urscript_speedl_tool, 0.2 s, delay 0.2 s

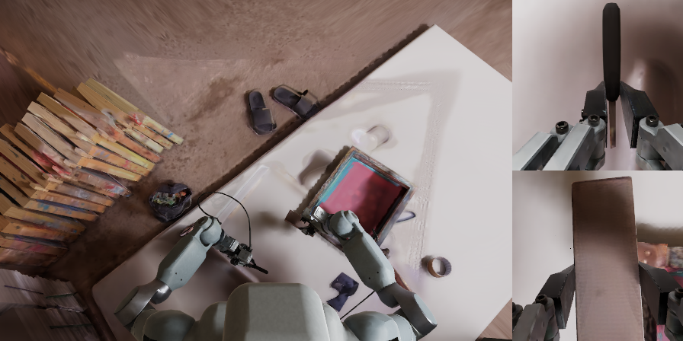R 186 1467 380, -37 90 24, 54 0 84, 50. L -24 1476 205, 56 77 -32, -48 -1 -87, 12. Camera 1569, -1 92 39, 100 1 0

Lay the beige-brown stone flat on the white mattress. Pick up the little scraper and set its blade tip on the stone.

speedl(in_tool([0.100, -0.108, 0.053, 0.01, 0.02, 0.02]), a=5) # right
rq_move(234) # right
speedl(in_tool([-0.094, 0.024, -0.072, -0.17, 0.15, 0.29]), a=5) # left
rq_move(255) # left
